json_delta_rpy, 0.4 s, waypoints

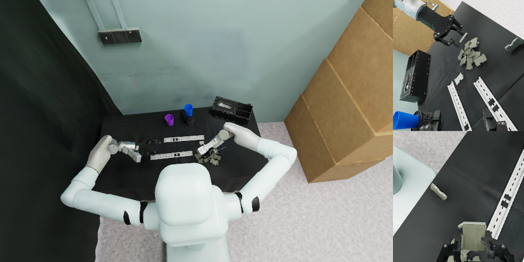R 367 -69 148, -9 62 -78, 84 47 27, 32. L 411 181 221, 9 -89 -44, -63 29 -72, 59. Camera -177 -25 1336, 52 -3 -85, -10 -100 -2

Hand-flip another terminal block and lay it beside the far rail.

{"right": {"position": {"x": 9.2, "y": 44.2, "z": 54.2}, "rotation": {"roll": 18.3, "pitch": 6.8, "yaw": 5.3}, "grip": 0.30}, "left": {"position": {"x": -18.7, "y": -21.6, "z": 25.8}, "rotation": {"roll": -5.0, "pitch": -21.8, "yaw": -12.0}, "grip": 0.84}}
